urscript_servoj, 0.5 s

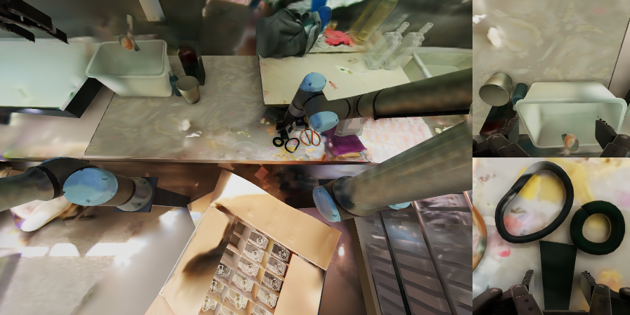R joints 103 -82 137 -147 -90 7, 351 -259 16, 3 1 -100, -12 99 0, 57. L joints 72 -127 112 -104 -82 -14, 375 533 435, 50 0 -87, 1 100 1, 88. Camera -71 1 648, 38 1 -92, 1 -100 -1
servoj([1.7994, -1.4382, 2.3861, -2.5599, -1.5794, 0.1220]) # right
rq_move(88) # right
servoj([1.2542, -2.2197, 1.9585, -1.8220, -1.4261, -0.2484]) # left
rq_move(0) # left

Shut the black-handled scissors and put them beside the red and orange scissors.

servoj([1.8040, -1.6188, 2.3343, -2.3268, -1.5796, 0.1339]) # right
rq_move(1) # right
